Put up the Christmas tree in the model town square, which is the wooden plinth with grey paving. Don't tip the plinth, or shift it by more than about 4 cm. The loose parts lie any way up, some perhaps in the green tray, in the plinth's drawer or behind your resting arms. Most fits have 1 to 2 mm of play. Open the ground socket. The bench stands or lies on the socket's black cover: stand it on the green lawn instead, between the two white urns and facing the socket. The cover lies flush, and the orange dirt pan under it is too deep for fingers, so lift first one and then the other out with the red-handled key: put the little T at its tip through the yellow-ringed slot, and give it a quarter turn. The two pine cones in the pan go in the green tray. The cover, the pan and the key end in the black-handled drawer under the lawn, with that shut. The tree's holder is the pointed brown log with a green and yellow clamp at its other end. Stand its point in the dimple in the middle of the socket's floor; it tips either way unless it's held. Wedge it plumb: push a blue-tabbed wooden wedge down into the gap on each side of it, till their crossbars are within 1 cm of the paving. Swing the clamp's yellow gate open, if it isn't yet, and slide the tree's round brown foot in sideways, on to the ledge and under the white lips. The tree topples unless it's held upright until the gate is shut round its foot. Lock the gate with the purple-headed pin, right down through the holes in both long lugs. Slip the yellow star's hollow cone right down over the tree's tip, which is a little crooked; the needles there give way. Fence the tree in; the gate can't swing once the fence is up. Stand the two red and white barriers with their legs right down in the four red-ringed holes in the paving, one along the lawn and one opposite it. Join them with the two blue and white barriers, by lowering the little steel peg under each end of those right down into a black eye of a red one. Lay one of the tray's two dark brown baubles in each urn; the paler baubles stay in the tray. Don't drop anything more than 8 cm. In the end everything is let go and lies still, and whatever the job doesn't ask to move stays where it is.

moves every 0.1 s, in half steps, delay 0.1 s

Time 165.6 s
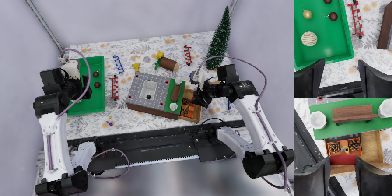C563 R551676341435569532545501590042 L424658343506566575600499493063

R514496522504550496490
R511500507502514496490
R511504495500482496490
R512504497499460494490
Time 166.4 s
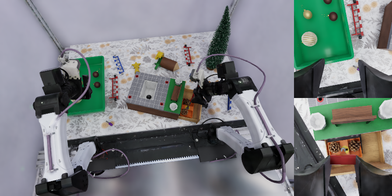C563 R551676342430569520533505594042 L424658343506566575600499493063

R517500508490474497490
R520500518486486498490
R521498527484494498490
R521500523492496497490
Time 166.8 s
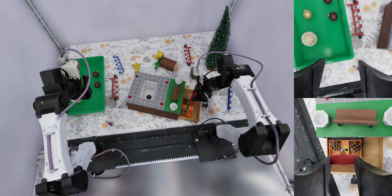C563 R551676345427568508523514596042 L424658343506566575600499493063

R520504518499498494490
R521508509503498490490
R521508507505498489490
R521508509505500489490
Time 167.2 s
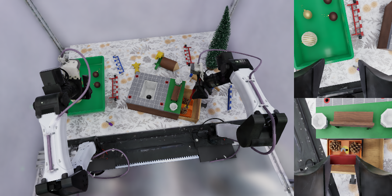C563 R551676346425566506522517596042 L424658343506566575600499493063

R521508509503500488490
R521508509503500488490
R521508509503500488490
R521508509503500488490
R521508509503500488490
R521508509503500488490
R521508509503500488490
R521508509503500488490
R521508509503500488490
R521508509503500488490
R505504507514508488490
R490500503524518487490
R486498496532526484490
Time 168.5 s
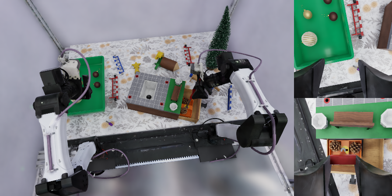C563 R550676346426567508524514596042 L424658343506566575600499493063

R489496493532532482490
R501492512522546486490
R511490529511556491490
R517490540507564495490
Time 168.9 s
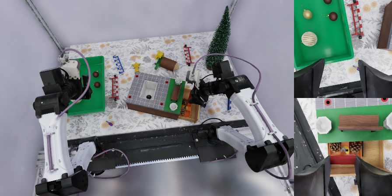C563 R546676341432569523534502594042 L424658343506566575600499493063

R521490543506564497490
R518490536508558497490
R515490530510550497490
R512494518509514495490
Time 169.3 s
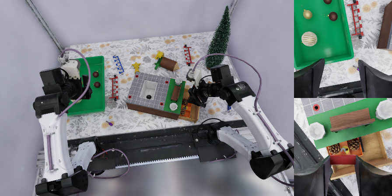C563 R547676342438570537554503584042 L424658343506566575600499493063

R511500505505482495490
R515498506505458495490
R516496504505444495490
R514494504505442495490
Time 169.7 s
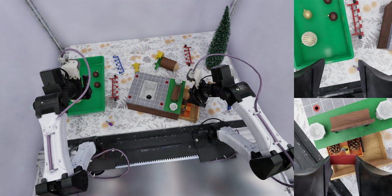C563 R547676342434569529545505589042 L424658343506566575600499493063

R512494501507444495490
R513492508502460496490
R516492516496474498490
R519492526490486499490
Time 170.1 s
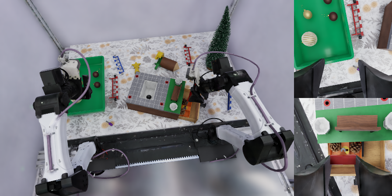C563 R547676344429569512526510596042 L424658343506566575600499493063

R520494535488494499490
R521496531496496498490
R519498526505498495490
R518500518511498493490
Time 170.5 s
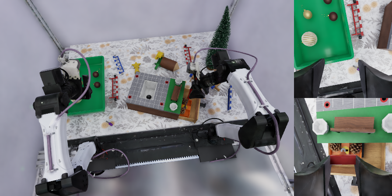C563 R547676347426567505524519595042 L424658343506566575600499493063

R518500518511498491490
R518500518511498491490
R518500518511498491490
R518500518511500491490
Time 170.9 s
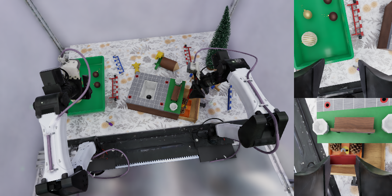C563 R547676347426567505523519595042 L424658343506566575600499493063

R518500518511500491490
R518500518511500491490
R516500518511500491490
R514500514509500491490
